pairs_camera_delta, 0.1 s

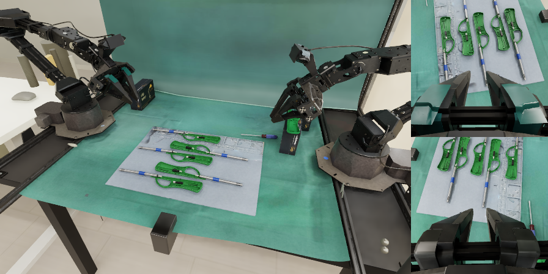R 188 -59 641, -73 51 45, 10 -56 82, 18. L -228 -122 736, 68 72 13, -41 52 -75, 22. Camera 493, -1 -82 -57

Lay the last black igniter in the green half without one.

done
